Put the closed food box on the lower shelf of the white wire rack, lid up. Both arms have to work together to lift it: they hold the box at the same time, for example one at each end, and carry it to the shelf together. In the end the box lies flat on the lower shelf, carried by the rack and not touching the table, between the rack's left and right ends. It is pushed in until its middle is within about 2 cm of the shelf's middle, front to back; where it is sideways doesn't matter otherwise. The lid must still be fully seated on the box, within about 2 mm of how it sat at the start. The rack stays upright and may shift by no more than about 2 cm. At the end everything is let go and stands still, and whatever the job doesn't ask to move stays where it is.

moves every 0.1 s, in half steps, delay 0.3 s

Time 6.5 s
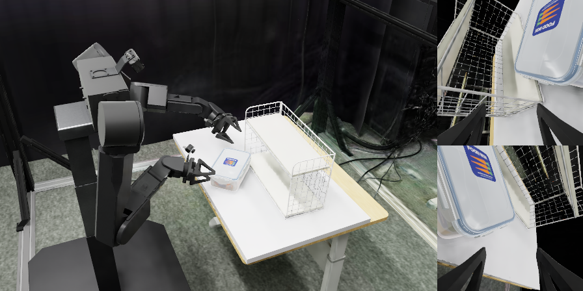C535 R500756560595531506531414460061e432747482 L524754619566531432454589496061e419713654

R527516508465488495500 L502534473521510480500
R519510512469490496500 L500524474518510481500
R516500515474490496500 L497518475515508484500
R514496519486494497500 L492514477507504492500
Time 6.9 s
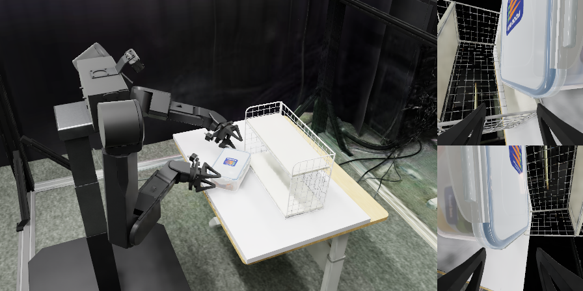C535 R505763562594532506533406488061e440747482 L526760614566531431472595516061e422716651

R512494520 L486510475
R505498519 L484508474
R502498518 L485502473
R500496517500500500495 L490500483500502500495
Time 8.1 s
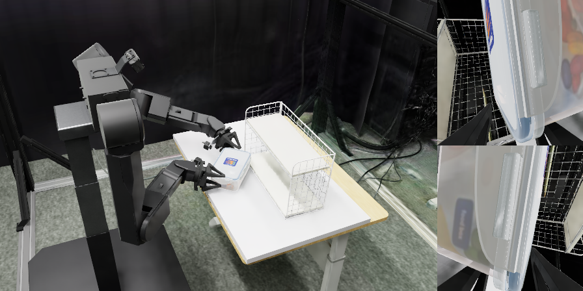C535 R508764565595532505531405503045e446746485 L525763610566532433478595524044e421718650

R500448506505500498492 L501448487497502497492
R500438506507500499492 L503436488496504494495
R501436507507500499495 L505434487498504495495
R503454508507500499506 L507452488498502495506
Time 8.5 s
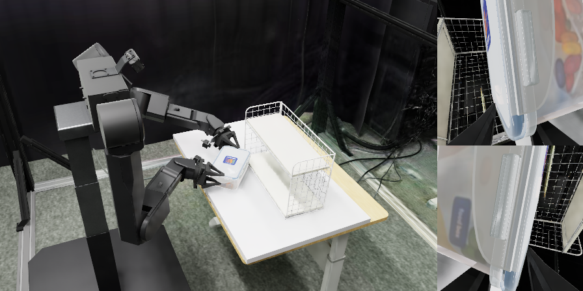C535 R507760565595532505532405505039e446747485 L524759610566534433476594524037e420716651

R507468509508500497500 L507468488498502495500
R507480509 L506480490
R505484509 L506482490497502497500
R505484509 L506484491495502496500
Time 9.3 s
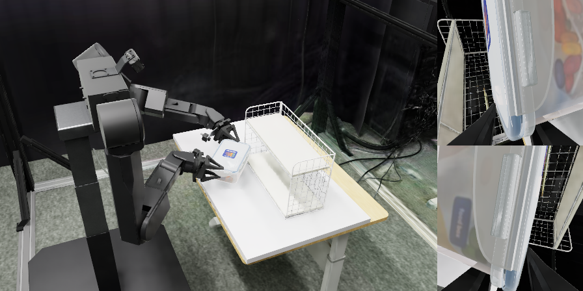C535 R507754565595532505531405503038e447746486 L524753610566533433477594524037e418714654

R503488508 L504490491
R503488508 L504490491
R503488508 L504490491
R503488508 L504490491
R503488508 L504490491
R503488508 L504490491
R503488508 L504490491
R503488508 L504490491
R514478501503494499500 L508480486499496497500
R527470496503488499500 L511472483499492497500
R551470479503480497500 L514470471495486496500
R564480469503474497500 L517482464495478496500
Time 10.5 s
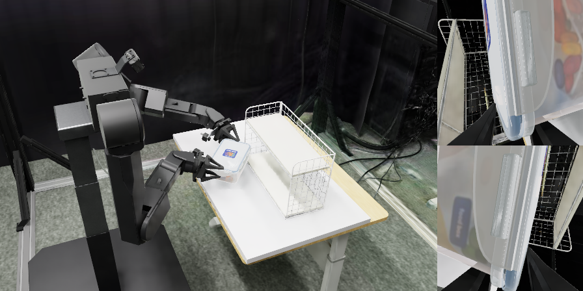C535 R507754565594533506532405504038e448746484 L524753610568534435476594524037e418714653

R571484463501474496500 L520488456495478496500
R571488462501476496500 L524488451494478498500
R562484473501480496500 L523484459495482496500
R563484476500482496500 L524484462495484496500
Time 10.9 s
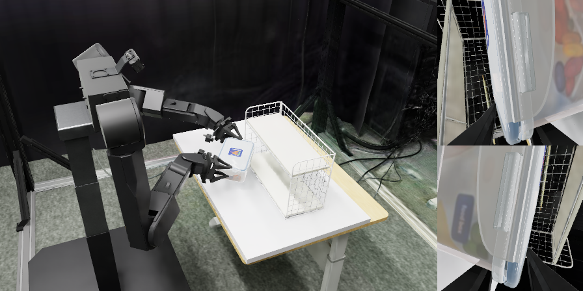C535 R518752561591533524532406508038e457743475 L527751608578534447472594521037e417716652

R568488480501478498500 L527490465497480497500
R566490479501480496500 L526490463495482496500
R568492482501482496500 L530490462495484496500
R570496487500482500500 L534494468496482499500
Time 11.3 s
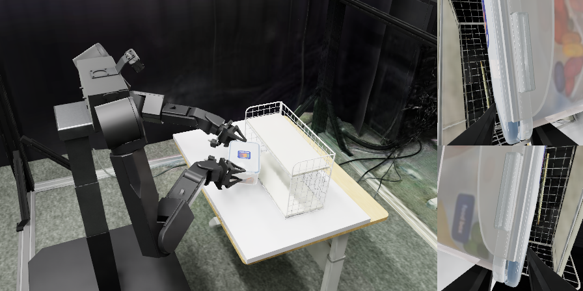C535 R530751557586533539530406513038e467736464 L532750605586534462470594516037e418721647

R567494488499484497500 L534494468496486499500
R566500490499486497500 L540500469497488497500
R568510497500484500500 L545510475498484499500
R564508497500488500500 L544510477496486500500
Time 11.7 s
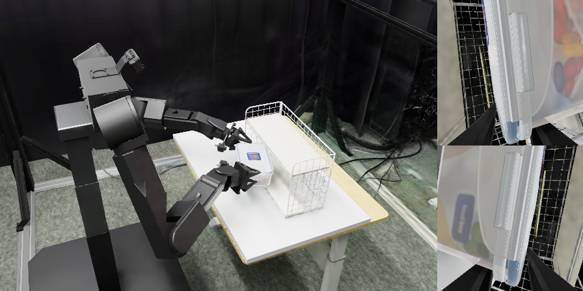C535 R544750554580531551526405517038e476730458 L537749602591532473469595511037e422725640

R564508502500490500500 L549506481496490499500
R565510509502488501500 L556510490498488499500
R558510510502490501500 L553512491498490499500
R557514514500492500500 L553514495500492500500
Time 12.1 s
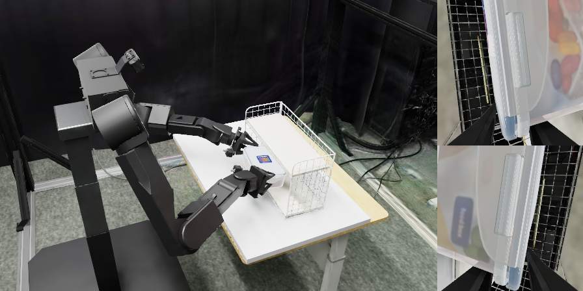C535 R556753553574532559525405520038e484725458 L544752600593532483469595507037e428728634

R551520523502492501500 L554518504499490502500
R531514519 L540512503499494502500
R519514516500496500500 L532514502
R516520519 L528520505500496500500
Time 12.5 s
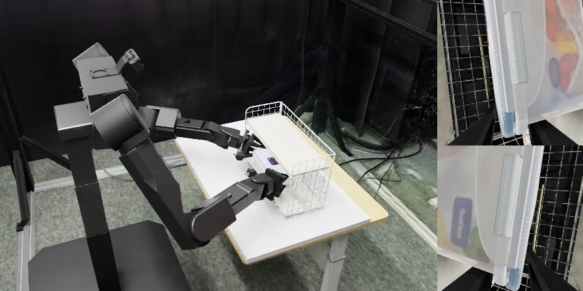C535 R569755554570531564523405521038e490722462 L553754599594531488469595505037e435728629

R512522518 L527518502
R503516514 L520514499
R495514513 L512514498
R495518513 L512516498
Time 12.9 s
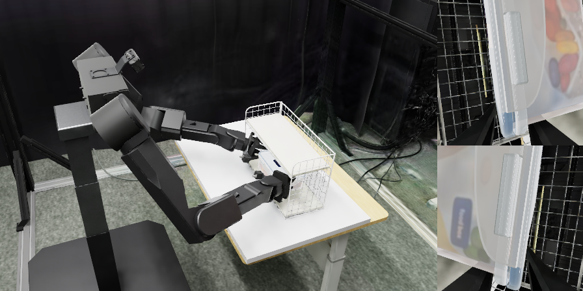C535 R574758555569531565523405521037e493721466 L557758600594532490469595504036e439727626

R493516508499498502523 L506512500501500503524
R493514501499498504523 L502508505501500503524
R493508495499498502513 L502500512500500500515
R497506486 L499502519
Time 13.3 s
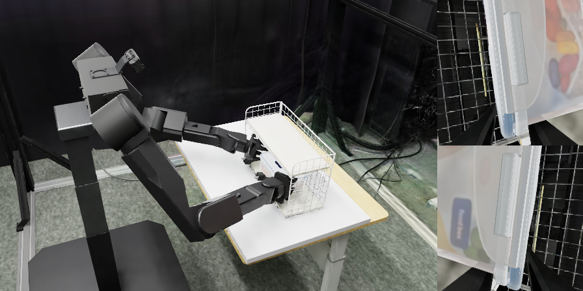C535 R575759556570530565522405520046e494721467 L558759600595531490469595503045e440727625

R498506484 L498502521
R497506481 L496498522
R497504480 L494496526
R499504480 L496498526
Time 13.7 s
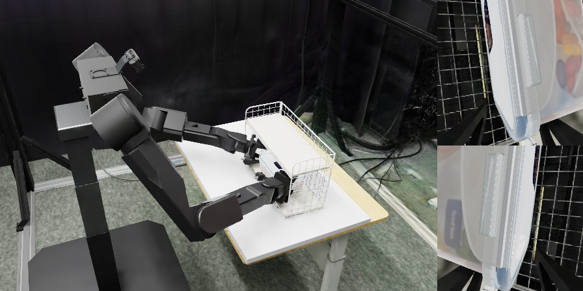C535 R574759556569530566522405520059e494721468 L558759600594531489469595504059e440727626

R498508478 L494506526
R497510475 L492510527
R497512475 L492510527
R496514477 L493512523
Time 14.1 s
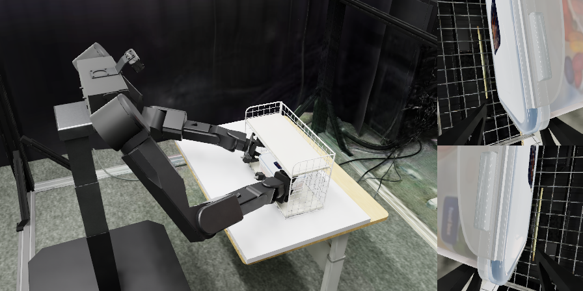C535 R574758556568529567522404520059e494721467 L558757600595530488470595504060e439727627

R495514481 L496510522
R496514483 L496510520
R497514481 L496510522
R497516481 L496510522
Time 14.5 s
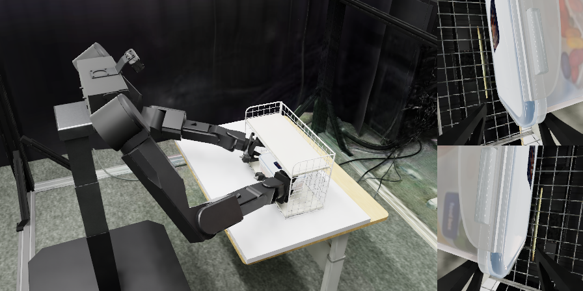C535 R574758555568529567521404520059e494721466 L557758601595530488470595504060e439727627

R498510484 L497510518
R501504492 L499506513
L499504508
L500504506
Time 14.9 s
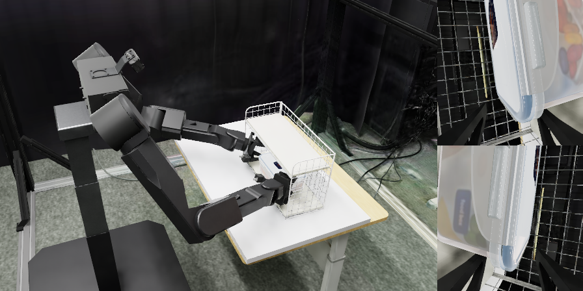C535 R573760554568531567522405521059e493721465 L557758602595530489470595504060e438727627

L500504506
L500504504
L500502504
hold
hold
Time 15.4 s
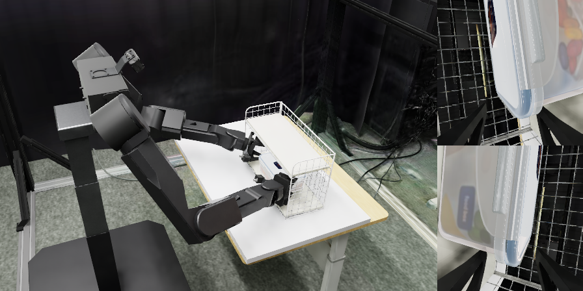C535 R574760553568531566522405521059e493721465 L557758603595531489469595504060e438727628

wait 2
R485500490 L482500497
R469500481 L463500496
R445498470 L440494489
R435494468 L432482482
R438486473 L438470477500504496500
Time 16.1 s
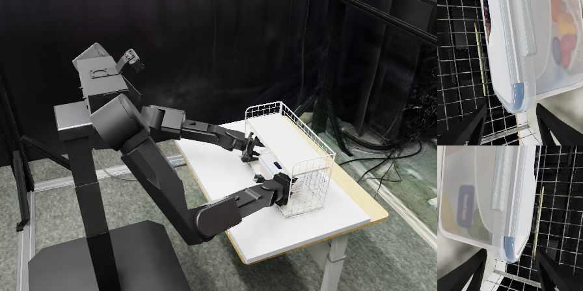C535 R572759551569530566522405520059e491721462 L553760604594532490468595504060e435728629

R459486488 L462470481500504494500
R468482494 L474466483499504493500
R471480491 L474470485
R471484486 L471474486
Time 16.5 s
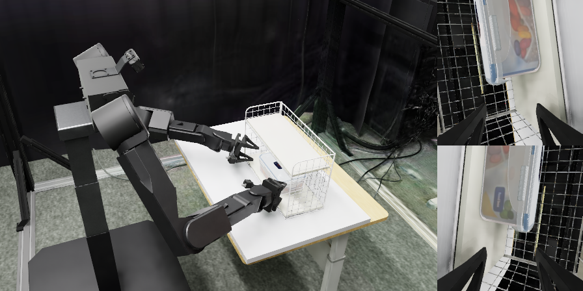C535 R561759544568531566523405521059e485721453 L541760603594533491467594505060e424731632

R476490490 L475480488
R480490496 L481478488
R482490497 L485478488
R483494493 L485480490
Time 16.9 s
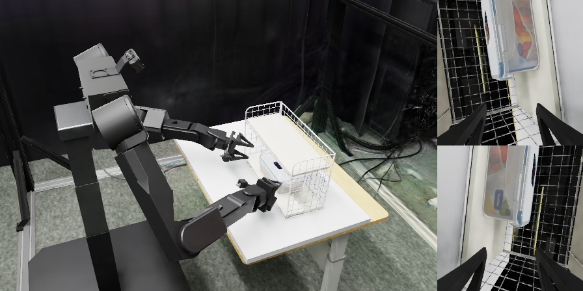C535 R557756542569531566523405521059e483720448 L536757602594533490468595504060e420731634

R483494493 L485484490
R485494494 L485484490
R487494495 L488486491
R493496497 L493486491
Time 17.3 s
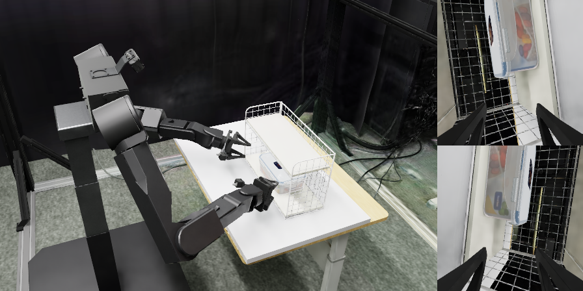C535 R554755541568531566523405521059e481719446 L533755602594532490468595504060e417731635

R496500500 L497488492
L499490493
L499490493
L500492494
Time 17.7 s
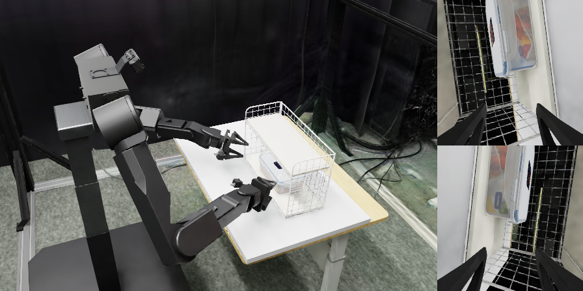C535 R553754540568530566522405521059e480719444 L532754601594532490468595504060e415731635

L500492494
L500494496
L500494496
L499498497
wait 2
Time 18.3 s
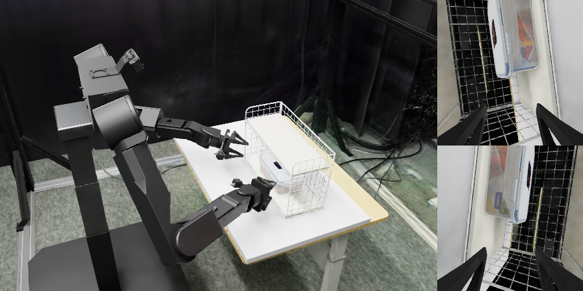C535 R552754540568530566522405521059e480719444 L532753601594531489469595504060e415731635

hold
hold
hold
hold
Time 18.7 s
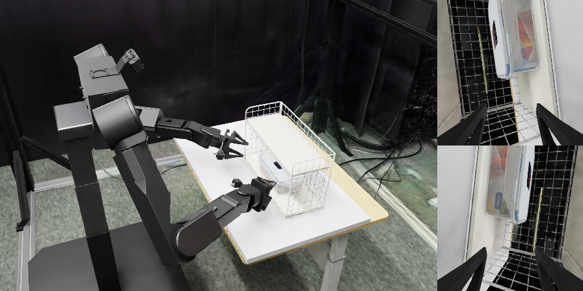C535 R552754540568530566522405521059e480719444 L532753600594531489469595504060e415731635

hold
hold
hold
hold
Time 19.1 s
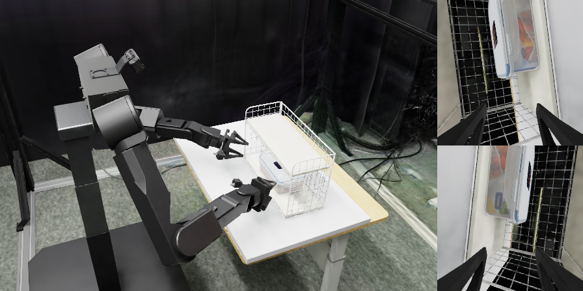C535 R552754540568530566522405521059e480719444 L532753600594531489469595504060e415731635

hold
hold
hold
hold
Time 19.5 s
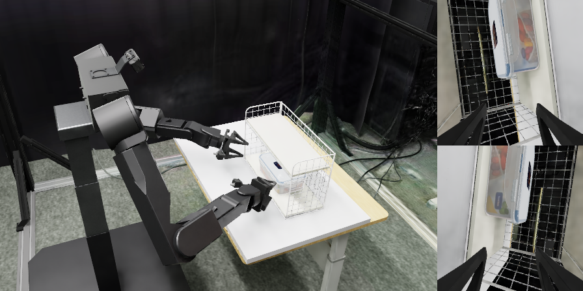C535 R552754540568530566522405521059e480719444 L532753600594531489469595504060e415731635

done
